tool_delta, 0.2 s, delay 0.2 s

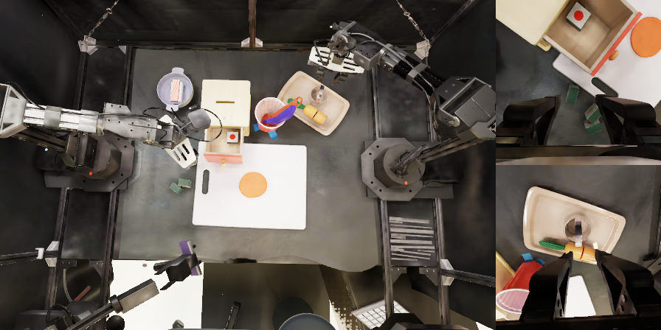R 237 883 438, 1 100 -2, 96 -1 -28, 29. L -176 881 220, 22 97 5, 57 -9 -82, 44. Camera 1019, -1 98 20, 100 1 0

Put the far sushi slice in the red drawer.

R501496491502501500501 L471494535502497522499
